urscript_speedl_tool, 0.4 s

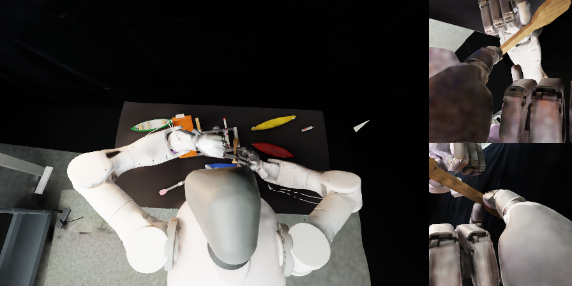R 98 906 301, -50 -86 13, 86 -51 -9, 7, tips -39 -89 189, -36 -105 192, -20 -80 98, 0 -81 92, 18 -88 81. L 71 875 257, 64 77 6, 77 -64 -6, 24, tips -41 80 190, -39 117 196, -16 79 100, 3 80 94, 21 85 83. Camera 1156, 0 94 34, 100 0 0

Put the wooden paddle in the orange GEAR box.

speedl(in_tool([0.000, 0.000, 0.000, 0.00, 0.00, 0.00]), a=5) # right
rq_move(255) # right
set_thumb([0.000, 0.000, 0.000]) # right
set_index([0.000, 0.000, 0.000]) # right
set_middle([0.000, 0.000, 0.000]) # right
set_ring([0.000, 0.000, 0.000]) # right
set_little([0.000, 0.000, 0.000]) # right
speedl(in_tool([0.001, 0.002, 0.041, 0.00, 0.00, 0.00]), a=5) # left
rq_move(187) # left
set_thumb([0.000, 0.000, 0.000]) # left
set_index([0.000, 0.000, 0.000]) # left
set_middle([0.000, 0.000, 0.000]) # left
set_ring([0.000, 0.000, 0.000]) # left
set_little([0.000, 0.000, 0.000]) # left
